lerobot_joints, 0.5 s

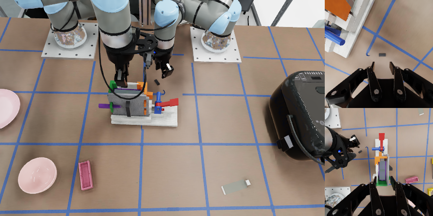R joints 112 -87 99 -102 -89 -65, 420 -58 261, 0 0 -100, 100 -4 0, 46. L joints -120 -86 -136 -46 90 30, 247 74 79, 0 0 -100, -88 -48 0, 51. Camera 826 17 823, -47 7 -88, 2 100 7
{"right_j1.pos": 112.3, "right_j2.pos": -87.2, "right_j3.pos": 99.0, "right_j4.pos": -102.3, "right_j5.pos": -89.3, "right_j6.pos": -65.5, "right_grip.pos": 52, "left_j1.pos": -120.5, "left_j2.pos": -86.5, "left_j3.pos": -136.5, "left_j4.pos": -46.1, "left_j5.pos": 90.4, "left_j6.pos": 29.9, "left_grip.pos": 58}

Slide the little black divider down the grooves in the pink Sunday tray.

{"right_j1.pos": 112.3, "right_j2.pos": -87.1, "right_j3.pos": 99.1, "right_j4.pos": -102.5, "right_j5.pos": -89.3, "right_j6.pos": -65.4, "right_grip.pos": 53, "left_j1.pos": -121.3, "left_j2.pos": -88.1, "left_j3.pos": -137.0, "left_j4.pos": -44.0, "left_j5.pos": 90.5, "left_j6.pos": 27.7, "left_grip.pos": 59}
